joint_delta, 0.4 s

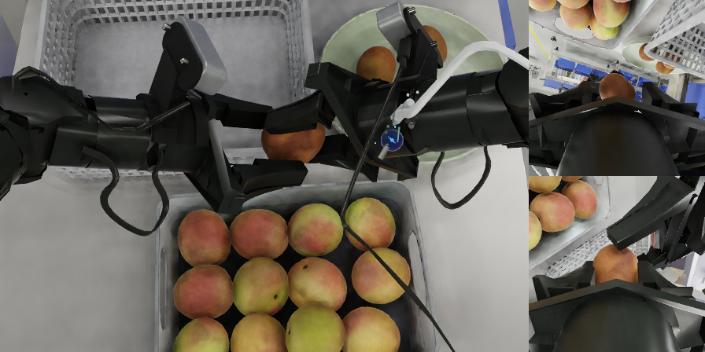R joints 17 99 -70 65 51 -6, 344 -14 160, 20 81 -56, 8 55 83, 41. L joints -20 98 -65 -76 49 88, 337 7 157, 21 -85 -47, 90 36 -24, 65. Camera 3 1 726, 47 2 -88, 1 -100 -2

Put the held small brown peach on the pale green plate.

R430526412387582431496 L550453520536545481501
